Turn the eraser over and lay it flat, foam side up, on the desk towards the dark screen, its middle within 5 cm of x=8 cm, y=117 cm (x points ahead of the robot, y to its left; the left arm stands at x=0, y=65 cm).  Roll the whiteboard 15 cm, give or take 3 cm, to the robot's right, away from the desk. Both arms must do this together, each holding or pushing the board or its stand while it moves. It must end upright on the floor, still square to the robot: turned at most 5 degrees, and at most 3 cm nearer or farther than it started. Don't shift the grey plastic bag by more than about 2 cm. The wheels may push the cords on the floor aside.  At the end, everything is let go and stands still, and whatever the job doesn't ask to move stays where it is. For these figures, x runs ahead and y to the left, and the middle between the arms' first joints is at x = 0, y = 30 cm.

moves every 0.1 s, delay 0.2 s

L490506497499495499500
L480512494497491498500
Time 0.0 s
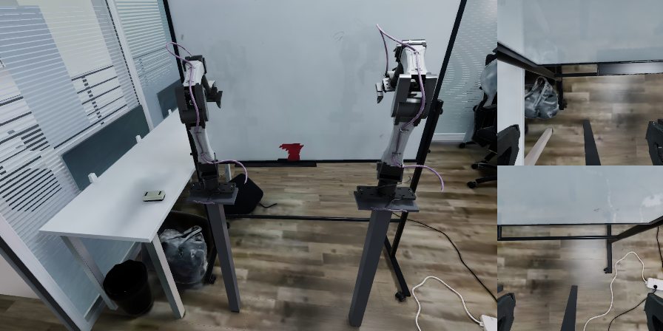C531 R641595515508588547599500485090 L447596547506588547599501485090

L469518490496486496500
L465518489497484495500
L470515489498486495500
L472514490499486495500
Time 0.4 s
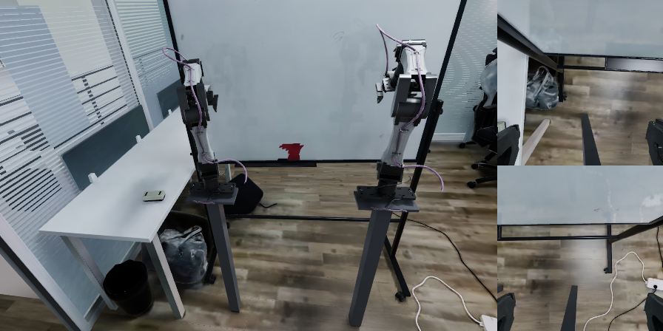C531 R641595515508588547599500485090 L437603544502591541600499499090

L471515491499486494500
L472515491499486495500
L471515491498486495500
L471517492498486494500
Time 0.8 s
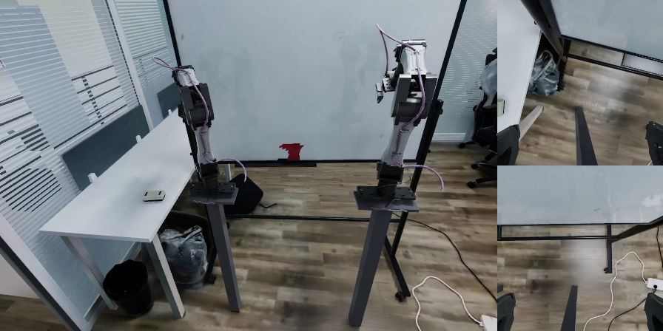C531 R641595515508588547599500485090 L426609540498593538598495517090

L471517493497486494500
L470521493496486494500
L470523493496485494500
L472522492497486494500
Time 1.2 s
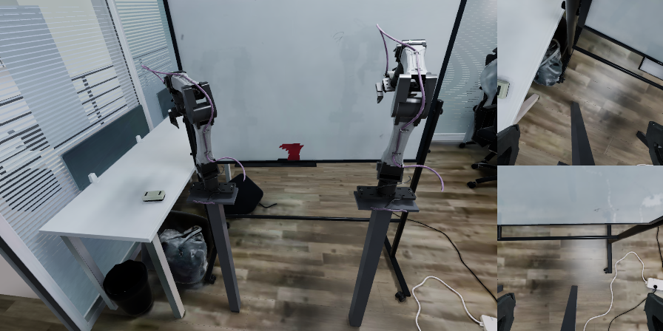C531 R641595515508588547599500485090 L415614537496594533594492533090

L472523492497485494500
L471523492497484494500
L473522493497484494500
L472524493497483494500
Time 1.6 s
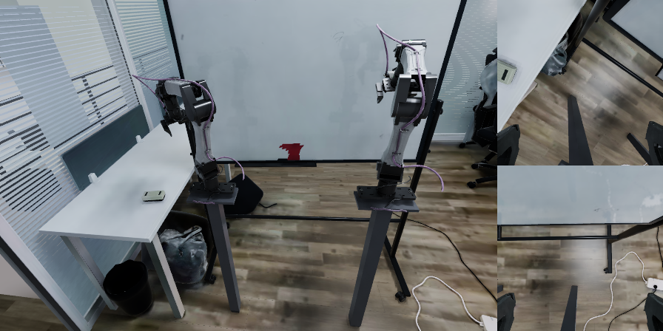C531 R641595515508588547599500485090 L405622534495596528587490549090

L471526492497483494500
L473525492496484494500
L473527491496483494500
L472528491495482495500
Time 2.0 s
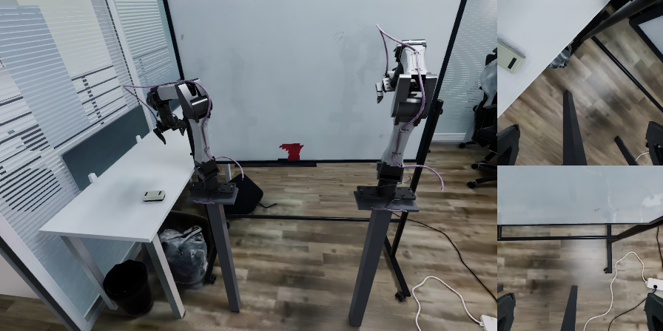C531 R641595515508588547599500485090 L395630531496597523576488563090

L474525490495483496500
L473528489495482495500
L473529488495481495500
L475527489495482495500
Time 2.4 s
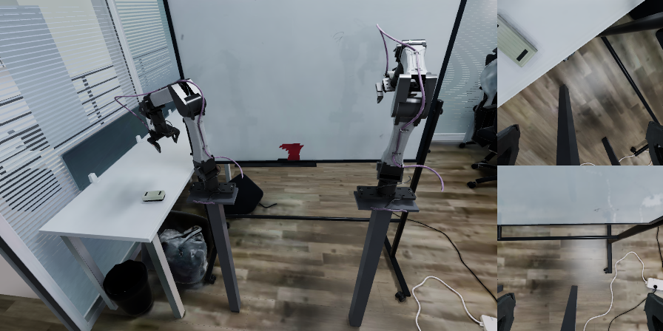C531 R641595515508588547599500485090 L387638529497598518565488575090

L474529489494481496500
L473529490494481496500
L473525491495482497500
L471525491495481497500
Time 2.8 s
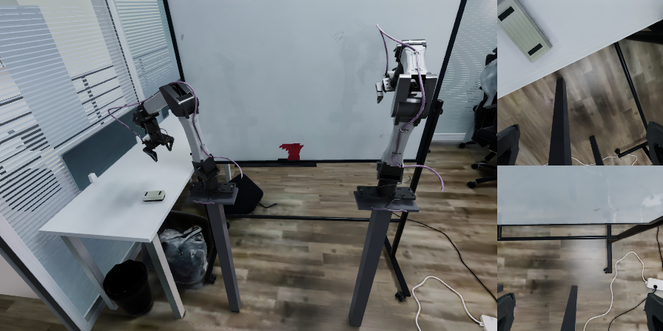C531 R641595515508588547599500485090 L380649526500599512550489586090

L469525491495480497500
L471523492495482497500
L472526491495481497500
L474526490495481497500
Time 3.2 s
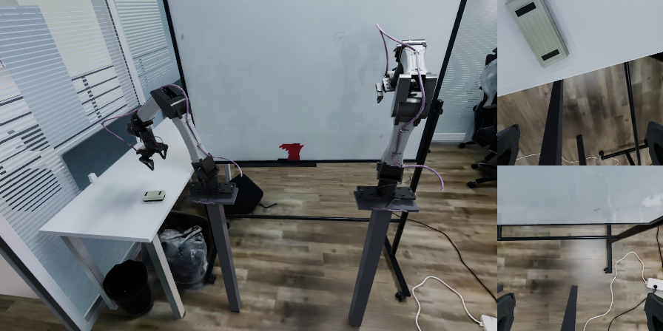C531 R641595515508588547599500485090 L371658523503600508533492594090

L475524490495482497500
L482516492496487497500
L486513493496488498500
L488510494496490498500
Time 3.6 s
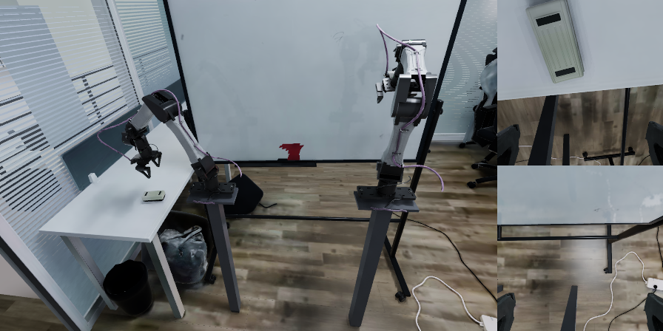C531 R641595515508588547599500485090 L364667521505600504518495598090

L488512494496490497500
L489512493496491497500
L492510492496492497500
L494508493496493497500
